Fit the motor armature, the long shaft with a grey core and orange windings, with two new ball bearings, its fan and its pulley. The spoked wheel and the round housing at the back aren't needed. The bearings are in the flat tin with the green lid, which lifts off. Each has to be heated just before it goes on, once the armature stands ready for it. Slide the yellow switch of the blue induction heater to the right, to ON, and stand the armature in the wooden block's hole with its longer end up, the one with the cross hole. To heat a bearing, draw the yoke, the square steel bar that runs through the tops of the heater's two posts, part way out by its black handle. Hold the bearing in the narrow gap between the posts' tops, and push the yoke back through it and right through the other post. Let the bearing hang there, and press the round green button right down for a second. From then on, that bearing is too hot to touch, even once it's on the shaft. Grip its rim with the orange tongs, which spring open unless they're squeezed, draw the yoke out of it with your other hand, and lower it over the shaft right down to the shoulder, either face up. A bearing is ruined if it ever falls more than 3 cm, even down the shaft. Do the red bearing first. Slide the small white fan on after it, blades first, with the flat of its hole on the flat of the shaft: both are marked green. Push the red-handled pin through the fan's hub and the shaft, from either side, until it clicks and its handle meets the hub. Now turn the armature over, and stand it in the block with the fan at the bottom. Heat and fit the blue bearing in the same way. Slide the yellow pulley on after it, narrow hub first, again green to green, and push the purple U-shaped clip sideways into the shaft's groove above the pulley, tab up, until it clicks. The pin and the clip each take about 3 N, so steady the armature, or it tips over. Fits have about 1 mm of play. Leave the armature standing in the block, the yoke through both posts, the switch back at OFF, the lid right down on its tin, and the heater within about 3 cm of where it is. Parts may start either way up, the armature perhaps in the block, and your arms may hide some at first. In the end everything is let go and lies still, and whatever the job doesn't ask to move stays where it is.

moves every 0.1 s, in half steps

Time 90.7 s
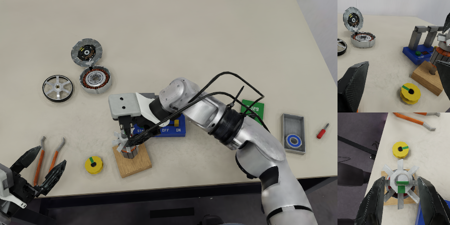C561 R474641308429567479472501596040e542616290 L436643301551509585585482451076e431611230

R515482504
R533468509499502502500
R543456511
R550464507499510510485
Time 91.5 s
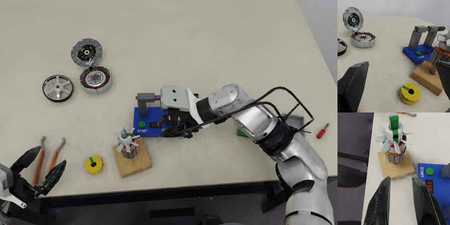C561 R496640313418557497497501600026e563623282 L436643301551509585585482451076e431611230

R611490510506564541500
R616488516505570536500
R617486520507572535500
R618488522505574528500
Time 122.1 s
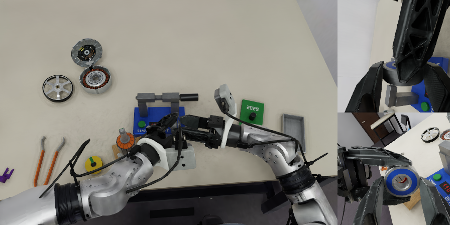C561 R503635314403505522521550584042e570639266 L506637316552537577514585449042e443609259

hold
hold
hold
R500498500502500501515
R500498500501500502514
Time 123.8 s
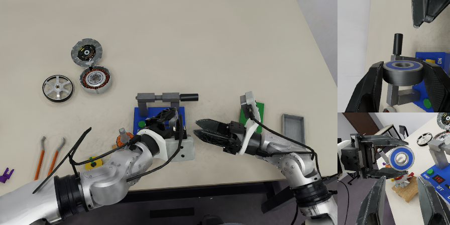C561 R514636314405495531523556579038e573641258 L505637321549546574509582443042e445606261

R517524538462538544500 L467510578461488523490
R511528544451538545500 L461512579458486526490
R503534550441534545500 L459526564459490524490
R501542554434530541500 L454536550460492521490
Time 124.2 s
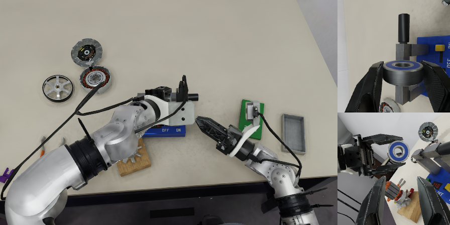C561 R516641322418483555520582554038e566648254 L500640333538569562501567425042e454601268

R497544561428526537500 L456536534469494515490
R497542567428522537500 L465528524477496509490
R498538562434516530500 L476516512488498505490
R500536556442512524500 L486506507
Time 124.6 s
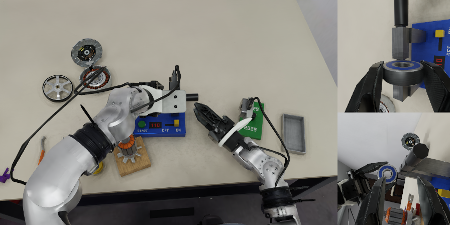C561 R516647334430493571506599516038e558650258 L496644337534577553499557418042e458601270

R499528537459506516500 L491504502
R498522524472502511500e466502520 L494504500
R496514509484500504500e473504509 L496504501
R494510500492498500500 L496502501
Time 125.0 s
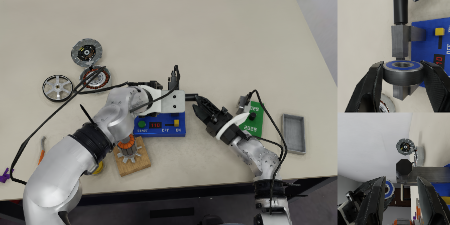C561 R517650339433499574499600500038e553650261 L496644337534578553499557418042e459601270

R497506497 L496502501
R491504496
R489502495
R489502495
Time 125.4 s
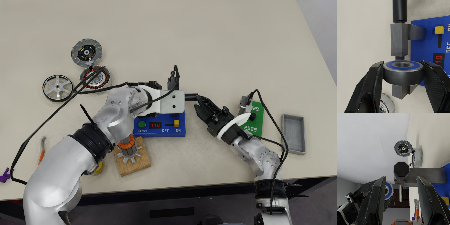C561 R517650339433501574500600499038e553650261 L495645337533578553499556417042e459601270

R489502495
R493500496
R496500499
hold
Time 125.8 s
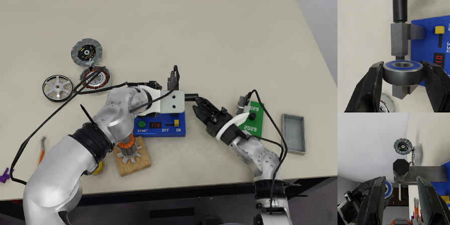C561 R516650338432501574500600499038e553650261 L495644337533578553499557418042e459601270

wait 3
R489500512
R478500521
R472502530
R475504533
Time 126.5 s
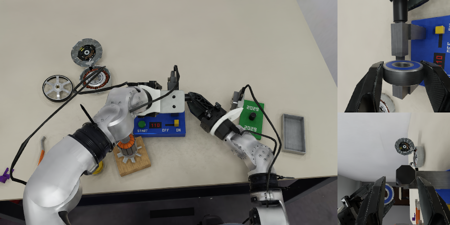C561 R512649342431500573500600500038e551648264 L495644337533578553499557418042e459601270

R484506521
R494508509e485498509
R499506502500500500477e487502501
R502502501500500500477
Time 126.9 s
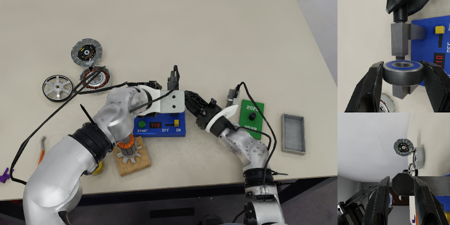C561 R510650344432501573500600499024e549648267 L495644337533578553499557418042e459601270

R504500501500500500486
hold
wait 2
R512500501500500500506
R522500502
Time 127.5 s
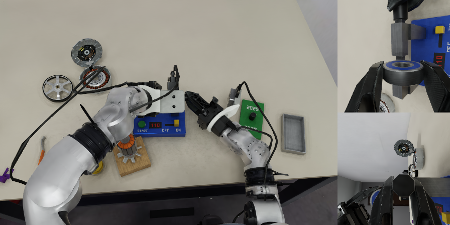C561 R511650344432501573500600500019e549647267 L495644337533578553499557418042e459601270

R533500500
R539502502
R541502500
R543502501
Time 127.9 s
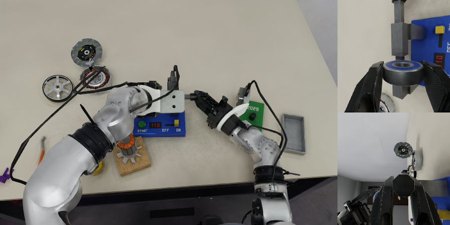C561 R517650344431501573501600500019e553646268 L495644337533578553499557418042e459601270

R544502499
R544502499e512494503
R544502499e509494504
R545502501
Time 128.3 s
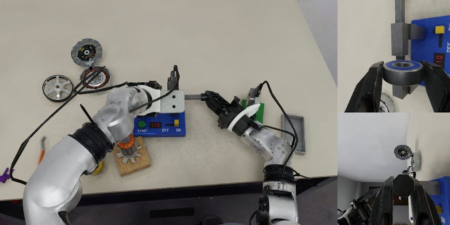C561 R524650344431501573500600499019e556645268 L495644337533578553499557418042e459601270

R541502502
R537502501
R523500500
R510500501
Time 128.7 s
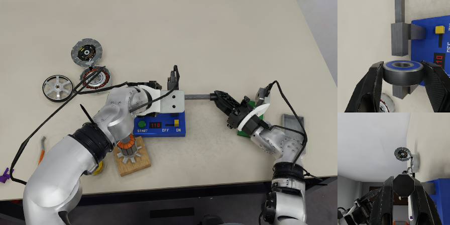C561 R529650344431501573500600499019e559644269 L495644337533578553499557418042e459601270

R506500502
R504500501
R504500501
R506500502
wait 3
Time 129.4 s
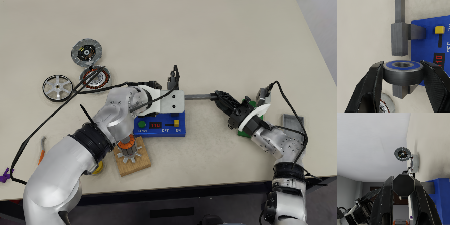C561 R530650344431500573500600499019e559643269 L495644337533578553499557418042e459602270

hold
L501506504501498498490
L500514508
L500524515
L500530516
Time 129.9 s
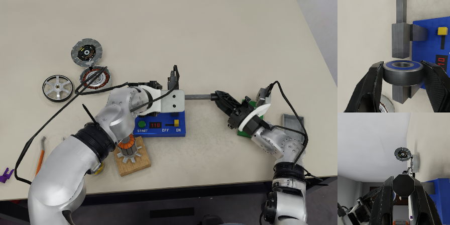C561 R530650344431500573500600499019e559643269 L496646338534577554500557418042e460603271

L497530520
L495530519
L495530517
L496530514
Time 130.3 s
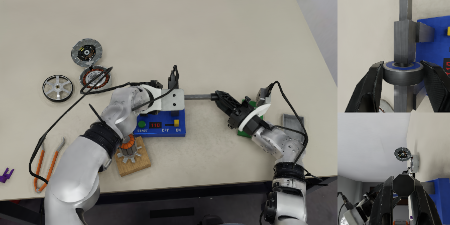C561 R530650344431500573500600499019e559643269 L496650342534577554501558418042e464607272

L496522507
L496514501
L497510497
L499510496
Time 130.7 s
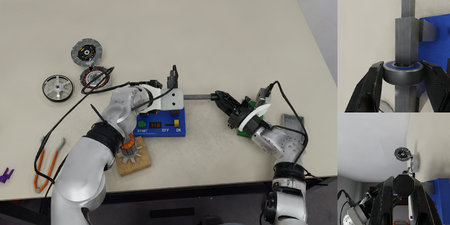C561 R530650344431500573500600499019e559643269 L495651343534576555501558419042e466608273

L499510496
L499510496
L499508498
L499506498
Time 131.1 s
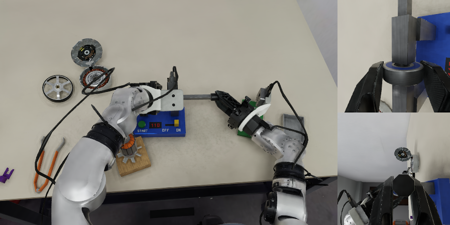C561 R530650344431500573500600499019e559643269 L495652343533577554500557418042e466608273

hold
hold
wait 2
R492500500
R484500500
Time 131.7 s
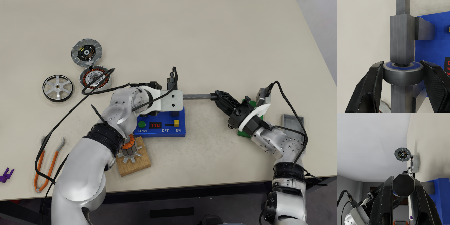C561 R530650344431500573500600499019e558644269 L495653342533578554500557418042e466608273

R477500500
R476500498
R476500498
R476500498
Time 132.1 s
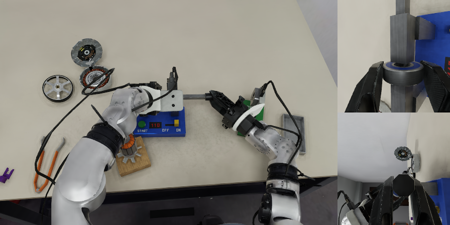C561 R526650345432501573500600499019e556645269 L495653343533578554500557418042e466608273

R476500498
R476500498
R476500498
R476500498
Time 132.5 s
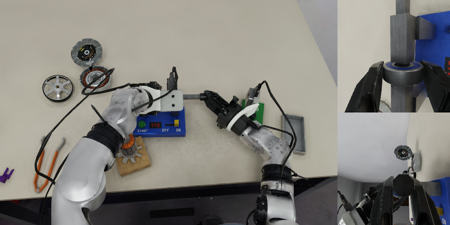C561 R522650345432501573500600499019e554646268 L495653343533577554500557418042e466608273

R482500497
R488500497
R492500498
R492500498
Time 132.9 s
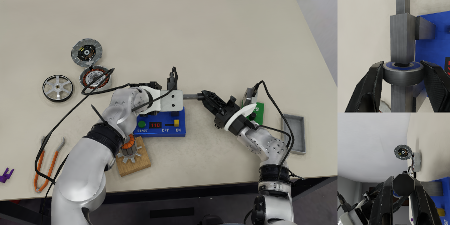C561 R521650345432501573500600499019e553646268 L495653343533577554500557418042e466608273

R494500498
R494500498
R495500497
R497500497
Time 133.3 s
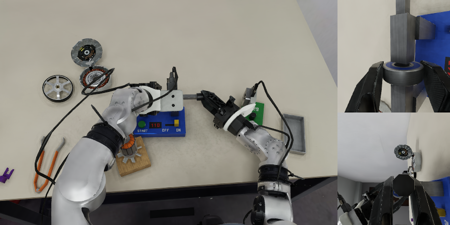C561 R521650344432501573500600499019e553646268 L495653343533577554500557418042e466608273

hold
hold
hold
R490500499
R482500499
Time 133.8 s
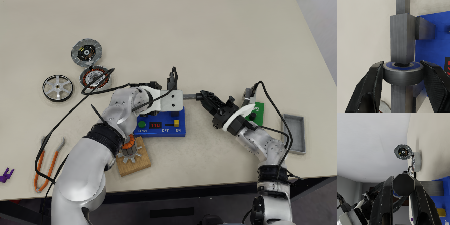C561 R520650344432500573500600499019e552646268 L495653343533577554500557418042e466608273

R473500501
R467500500
R465500501
R463498501
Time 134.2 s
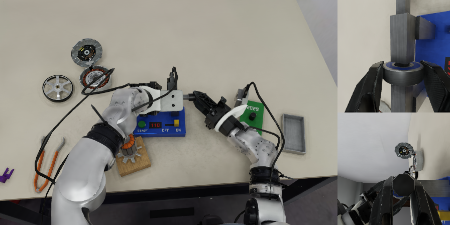C561 R515650344432500573499600499019e549647267 L495653343533577554500557418042e466608273

R465498501
R467498500
R477498500 L500500500498500499490
R487500501
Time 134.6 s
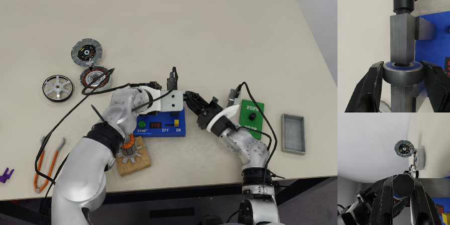C561 R511650344432500573499600499019e546648267 L495653343533578554500557418042e466608273

R494498500 L502500501499500498518
R494500500 L502498501501500498518
R494500500 L502498501501500498516
R494498500
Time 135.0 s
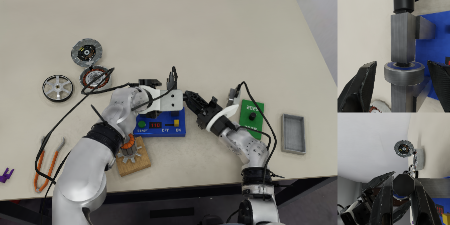C561 R510650344432500573500600500019e546648267 L495653343533578554500557418058e466608273

hold
hold
hold
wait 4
L500490492
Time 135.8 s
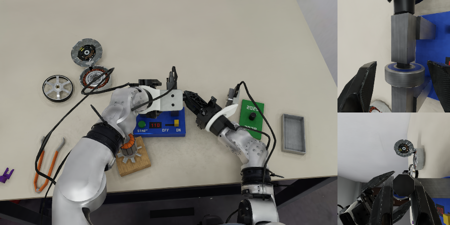C561 R510650344432501573500600499019e546648267 L495653343533577554501557418058e465608272

L500478485
L503458474
L509440467
L500432477498500491500
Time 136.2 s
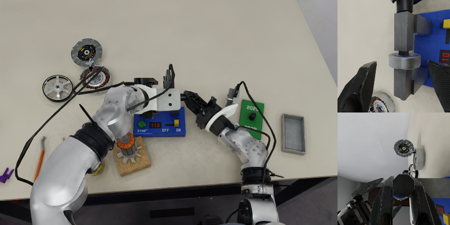C561 R510650344432501573500600499019e546648267 L493646339532578554501557418058e459603271

L492434490494498484500
L472432505491492471500
L451428512492488461500
R500500500502500501517 L429436511492476450500
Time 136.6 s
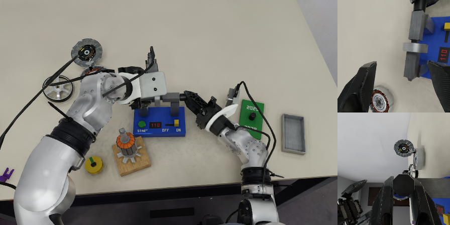C561 R510650344432500573500600499022e546648267 L486635339541574553515551416058e455601268

R500500500502500501517 L419448502492470444500
R502502501500500500511 L402478487490460442500
R504504501 L399496476492454442500
R504504499 L393524460494446445500
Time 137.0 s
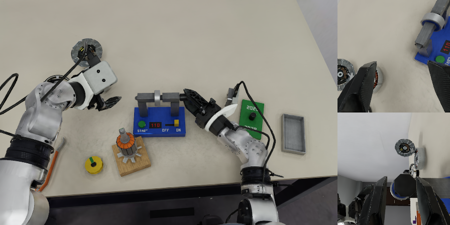C561 R509650344431500573499600500035e546648267 L466634337547563562553536423058e445604260

R504502501 L395538450495444447500
R510502492 L398552440497442454500
R517502482 L402554439500444461500
R525500467502500499500 L407558435502446468500
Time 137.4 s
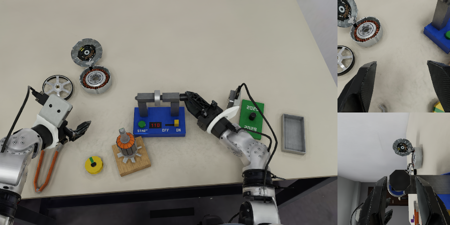C561 R511651342432501573501600499035e547648265 L445648325536557574584515448058e434611245

R529496460505500497500 L407560435503448472500
R514496460511496490500 L408560431504450478500
R499496465515494483500 L406562430503450482500
R479504468523486469465 L419554440503458488500
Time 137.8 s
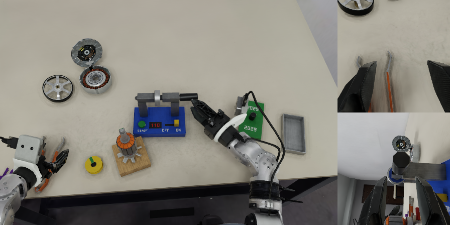C561 R514651336430502572508600506028e549651261 L429662310519556580597502476058e432616232

R468514465526482455465 L431548449504464493500
R456518470532476442478 L447530466503474497500
R448518476533472436500 L463520476502484499500
R444518484534472432500 L480506491502492499500
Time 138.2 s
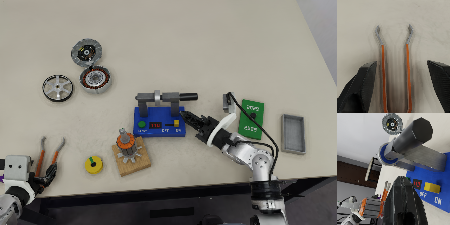C561 R506653332423514562538589527000e552650261 L421669304508556583599501490058e432618228

R444514485534474432500 L489502493
R444516485536474433500 L495500497
R445516488536476433500 L497500497
R446522492536476433500 L497498497
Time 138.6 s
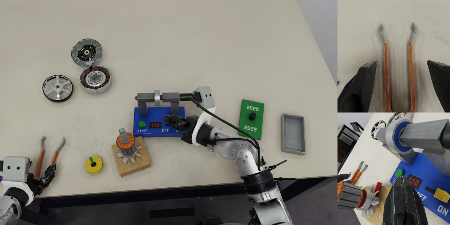C561 R495655329422533554561560552000e552647267 L420669304507555583600501491058e432618228

R446524494534476432500 L497498497
R448530501534476432500
R451538504532476432500
R462542511526480441500
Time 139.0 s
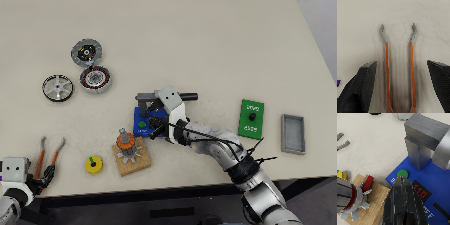C561 R485658329430551550566521572000e548641275 L419669304507555583600500491058e432618228

R471540515521484450500
R480532513513490466500
R488522513510494478500
R496510509505498489500
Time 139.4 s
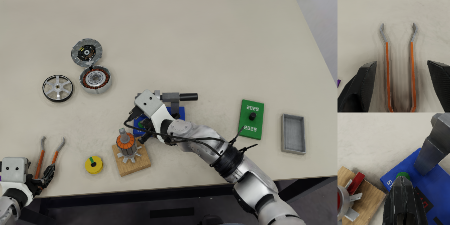C561 R481663330437560549562502578000e543637279 L419669304507555583600500491058e432618228

R500502508
R500496506
R500494506
R500492506
R500492508
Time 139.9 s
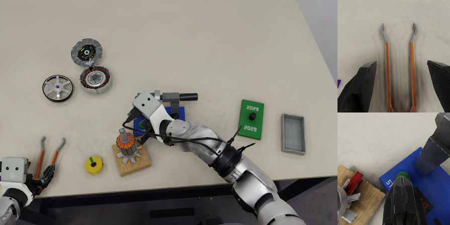C561 R481664330438561549562500578000e543637280 L419669304507555583600500491058e432618228

R500494506
R503496505
hold
hold
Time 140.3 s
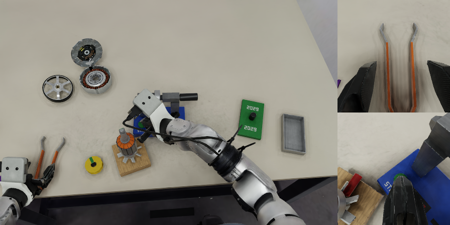C561 R481663331438561550563500578000e543637280 L419669304507555583600500491058e432618228

hold
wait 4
R500510500 L501508504
R500518500 L500516508
R500524500 L500528515
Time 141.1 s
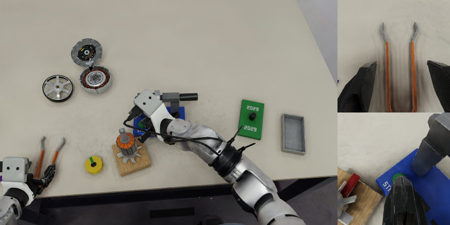C561 R481664331438560550563500578000e543637280 L419670305507555583600499492058e433620229

R499526498 L501536519
R496524499 L502536515
R498524499 L499530510
R499520498 L500516506
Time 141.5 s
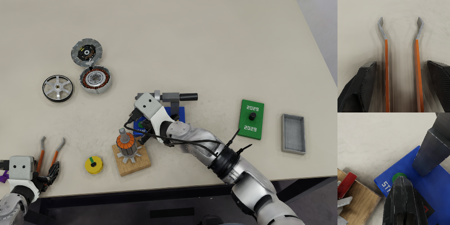C561 R481667332437559551563500578000e542638279 L419675307507555584600499492058e434624233

R501516496 L503508505
R501512496 L504504501499502502477
R502512494 L506504502500502500477
R502512494 L508504502500502500486
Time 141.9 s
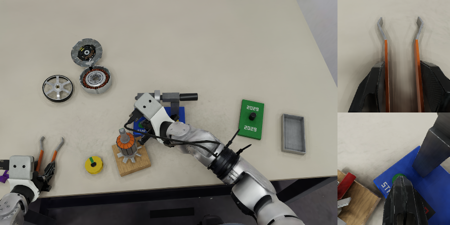C561 R481667332437559551563500578000e542638279 L419675308506554584600500493038e435625233

R502512494 L506506502
R503512495 L504506499
R503510495 L502506499
R503510495 L504504499
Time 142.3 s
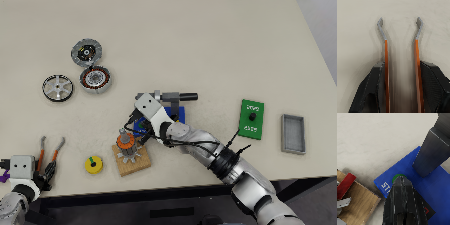C561 R481667332437559551563500578000e542638279 L419675308506554584600500492038e435625233

R503510497 L502504499
R501508496 L502504499
R503508497 L501504498
R503506497 L501504498
R503506497 L501504498
R503506497 L501504498
R503506497 L502504499
R503506497 L502502499
R503506497 L502502499
R503506497
R503506497
R501506496
R503508497
R503506497
R503506497
R503506497
R503506497
R501506496
R503506497
R503506497
R503494497 L500488500
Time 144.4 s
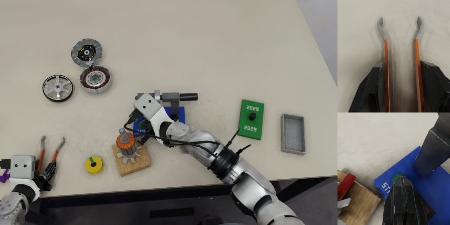C561 R481667332437559551563500578000e543638279 L419675308507555584600500492038e435624233

R503480497 L498476499
R513466489493502502538 L503458505497500503500
R522454487491504510538 L505442514500500506500
R542448480485510525528 L528420534499510518500
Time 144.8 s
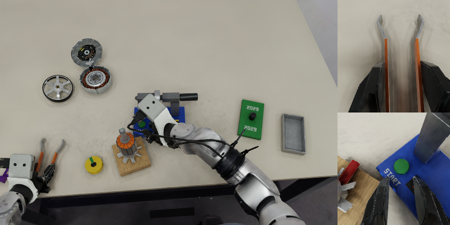C561 R485667328439564546564505577033e545639278 L421672306506561579600502490038e433619232

R552438476479512540508 L550404552496518530500
R561432479471518557500 L577386563487530544500
R565426488465522565500 L593380563478536552500
R559426505462526573500 L602376560474540559500
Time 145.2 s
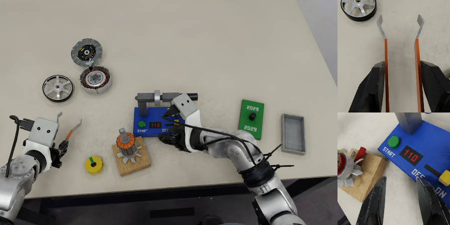C561 R497663322428557540567540563037e554643271 L435653317506569572592523470038e433609240

R555426520464528575500 L602380551473540563500
R547434533463530577500 L602390543472540567500
R547442541464534575500 L600398536474540570500
R542446544466538576500 L598414529478538571500
